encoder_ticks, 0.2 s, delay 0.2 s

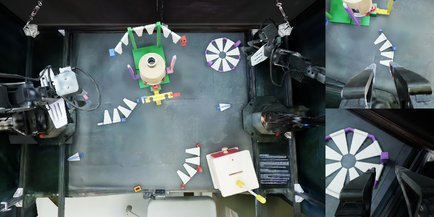R joints -93 -6 60 -84 -26 55, 325 -389 62, 58 41 -70, 58 -82 0, 31. L joints 12 -38 26 3 73 -8, 65 225 295, 13 -47 -87, -95 -32 3, 21. Camera -20 6 857, 9 -2 -100, -1 -100 2
986,1980,2732,1091,1755,2676,31,2183,1616,2341,2080,2879,1957,21

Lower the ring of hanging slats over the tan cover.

986,1983,2732,1090,1756,2680,31,2185,1597,2356,2062,2870,1998,22
